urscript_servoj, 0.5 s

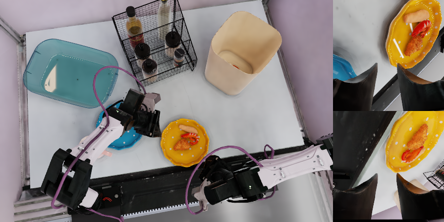R joints 99 50 27 -49 25 -35, 63 -152 70, 37 36 -86, 66 54 52, 35. L joints -37 100 59 -29 29 -14, 211 33 60, -4 -59 -81, -47 -70 53, 36. Camera 25 17 1046, 26 -4 -97, -17 -99 -1
servoj([1.7345, 0.8666, 0.4755, -0.8590, 0.4331, -0.6075]) # right
rq_move(150) # right
servoj([-0.6429, 1.7453, 1.0260, -0.5054, 0.5142, -0.2400]) # left
rq_move(147) # left

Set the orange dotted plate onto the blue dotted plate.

servoj([1.7649, 0.9251, 0.4554, -0.8287, 0.4684, -0.5798]) # right
rq_move(148) # right
rq_move(148) # left
